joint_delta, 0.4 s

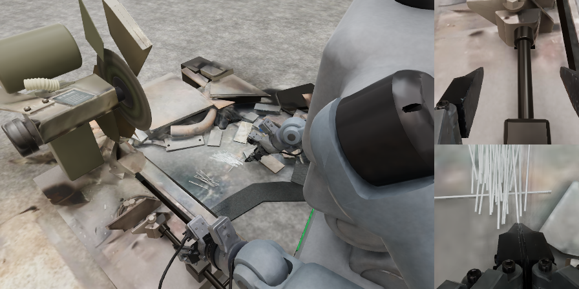R joints -86 63 18 90 36 -23 16, 349 -313 21, 57 -5 -82, -9 -100 0, 1. L joints 110 -70 -26 -122 -8 19 0, 313 186 208, 77 -19 -61, -27 -96 -4, 60. Camera 34 488 924, 36 -63 -69, -88 -48 -2

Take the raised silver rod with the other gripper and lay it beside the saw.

R536406449504464485377499 L379566577537525579563456
